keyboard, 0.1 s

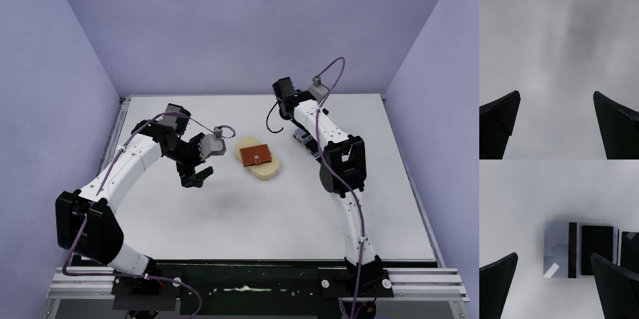R 230 792 672, 60 62 51, 64 2 -77, 86. L -145 733 422, 49 86 13, 23 1 -97, 85. Camera 885, -2 84 53, 100 2 0

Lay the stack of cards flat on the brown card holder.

R> f1 L> a6 r1 s4
